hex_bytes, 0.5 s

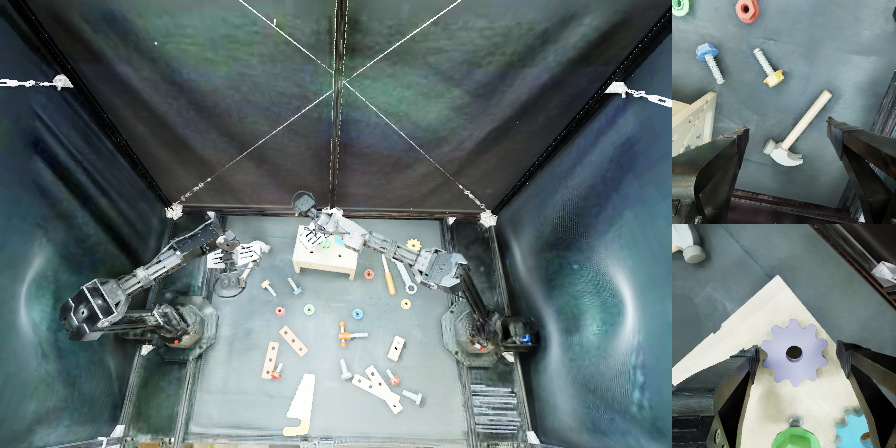R -41 1102 500, -29 91 30, 72 0 70, 58. L -242 1063 363, 15 98 -11, -98 13 -17, 59. Camera 1240, 2 90 44, 100 -3 0

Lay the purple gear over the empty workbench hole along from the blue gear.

8BF7935AE7F281F80F000800800800800800800000
